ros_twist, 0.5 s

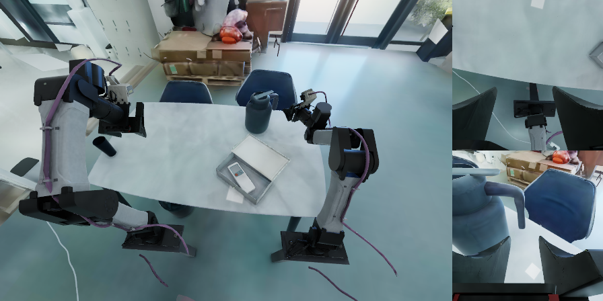R 593 -265 163, 88 48 -1, 48 -88 3, 43. L 273 359 317, 48 3 -88, 3 -100 -1, 87. Camera -97 -16 744, 58 7 -81, 6 -100 -4

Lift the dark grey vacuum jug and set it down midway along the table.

right_twist: {linear: {x: 0.076, y: 0.080, z: -0.050}, angular: {x: 0.00, y: 0.00, z: 0.00}}
right_gripper: {position: 0.044}
left_twist: {linear: {x: 0.000, y: 0.000, z: 0.000}, angular: {x: 0.00, y: 0.00, z: 0.00}}
left_gripper: {position: 0.087}
